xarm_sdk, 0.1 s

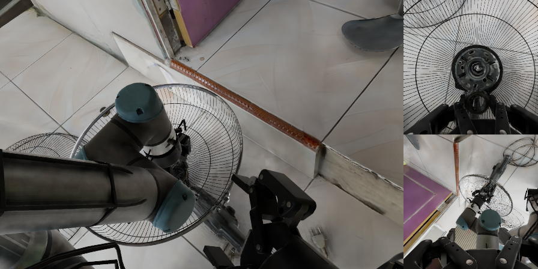R 126 77 491, 64 60 -48, -75 38 -54, 88. L 338 271 140, 3 5 -100, 90 -44 1, 52. Camera -1 4 873, 51 25 -82, 13 -97 -21
right.set_servo_cartesian([126.1, 76.7, 490.7, -131.5, 43.8, -78.5])
right.set_gripper_position(850)
left.set_servo_cartesian([338.3, 270.9, 140.0, 179.7, -3.6, 64.1])
left.set_gripper_position(502)

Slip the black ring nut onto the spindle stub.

right.set_servo_cartesian([126.1, 76.6, 490.6, -131.5, 43.7, -78.4])
left.set_servo_cartesian([344.9, 279.7, 182.2, 179.9, 1.4, 64.1])
left.set_gripper_position(117)
